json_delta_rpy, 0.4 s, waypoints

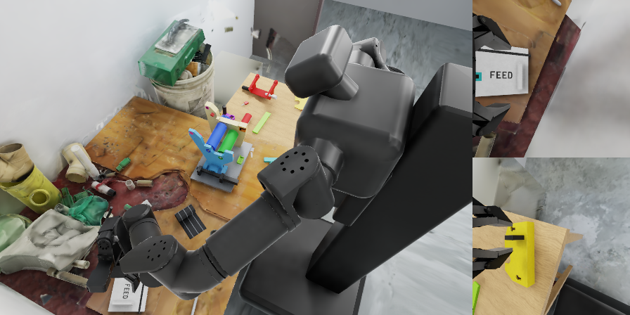R 154 -639 37, 30 9 -95, -28 96 0, 36. L 397 531 84, -17 48 -86, 89 44 7, 85. Camera -1 540 1028, 25 -52 -82, -90 -44 0

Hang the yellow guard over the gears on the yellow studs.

{"right": {"position": {"x": 11.5, "y": 3.5, "z": -34.1}, "rotation": {"roll": 0.1, "pitch": 0.0, "yaw": 0.2}, "grip": 0.32}, "left": {"position": {"x": 0.1, "y": 0.0, "z": 0.2}, "rotation": {"roll": -0.1, "pitch": 0.0, "yaw": 0.0}}}
